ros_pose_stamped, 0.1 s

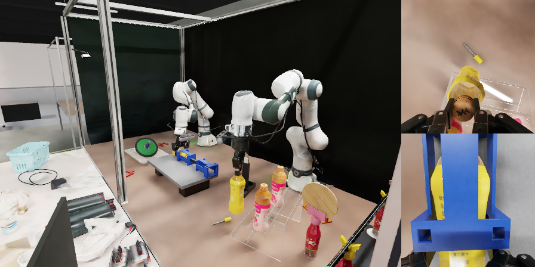R 499 -144 137, 4 -5 -100, 100 1 4, 72. L 615 570 310, 0 -1 -100, -85 -53 0, 30. Camera 1284 1222 755, -56 -78 -28, -82 58 0
right_pose: {position: {x: 0.4985, y: -0.1445, z: 0.1369}, orientation: {x: 0.702, y: 0.711, z: -0.005, w: 0.033}}
right_gripper: {position: 0.0717}
left_pose: {position: {x: 0.6146, y: 0.5703, z: 0.3100}, orientation: {x: 0.873, y: -0.487, z: 0.004, w: 0.004}}
left_gripper: {position: 0.0296}

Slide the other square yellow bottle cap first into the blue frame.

right_pose: {position: {x: 0.4993, y: -0.1451, z: 0.1460}, orientation: {x: 0.703, y: 0.710, z: -0.006, w: 0.033}}
right_gripper: {position: 0.0719}
left_pose: {position: {x: 0.6160, y: 0.5332, z: 0.3178}, orientation: {x: 0.880, y: -0.476, z: 0.002, w: 0.000}}
left_gripper: {position: 0.0000}
